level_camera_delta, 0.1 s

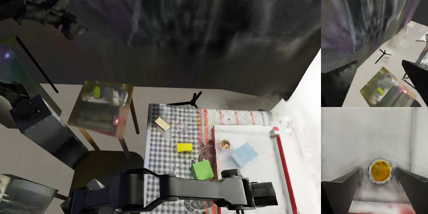R 260 772 83, 34 94 1, 1 0 -100, 67. L -307 500 672, 60 63 50, 63 1 -78, 86. Camera 790, 0 86 52, 100 0 0

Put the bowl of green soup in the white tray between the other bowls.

R497490500500500500499 L500500500
